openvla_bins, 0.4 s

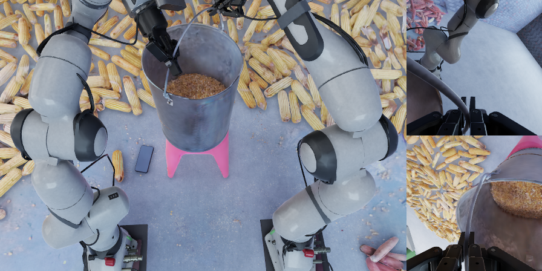R 29 -358 1066, -61 30 74, 43 90 -1, 8. L -72 -173 978, 46 89 1, -42 22 -88, 8. Camera 1521, -1 -51 -86

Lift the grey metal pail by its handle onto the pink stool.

130 136 136 126 132 124 1 125 136 135 128 127 128 0
